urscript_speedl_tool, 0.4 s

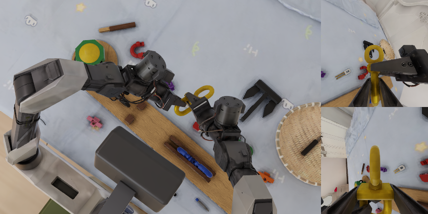R 93 1003 202, -39 67 63, 39 74 -54, 56. L 60 992 201, 77 61 -19, 39 -68 -61, 14. Camera 1190, 0 98 18, 100 0 0

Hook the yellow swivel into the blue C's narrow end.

speedl(in_tool([-0.003, 0.001, 0.000, 0.00, 0.00, 0.00]), a=5) # right
rq_move(213) # right
speedl(in_tool([0.002, 0.002, -0.001, -0.01, 0.01, -0.01]), a=5) # left
rq_move(182) # left
